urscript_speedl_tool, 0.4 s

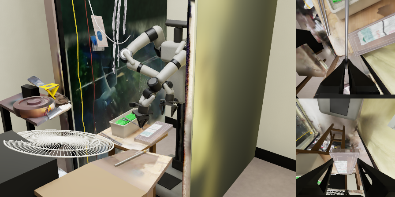R 123 780 1833, -14 96 -26, 86 -1 -50, 65. L -40 725 1546, -12 99 12, 81 3 59, 7. Camera 853, 0 34 94, 100 0 0

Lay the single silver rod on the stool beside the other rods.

speedl(in_tool([0.000, 0.000, 0.000, 0.00, 0.00, 0.00]), a=5) # right
rq_move(69) # right
speedl(in_tool([0.009, -0.049, 0.026, 0.13, -0.02, -0.64]), a=5) # left
rq_move(255) # left
